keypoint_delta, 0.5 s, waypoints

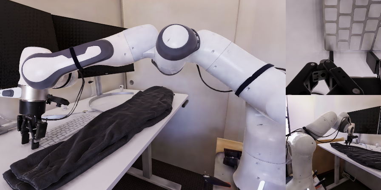R -423 285 448, -16 97 -17, 90 7 -43, 59. Camera 297, -1 25 97, 100 4 0

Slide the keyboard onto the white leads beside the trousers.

R518497517502503510507500500
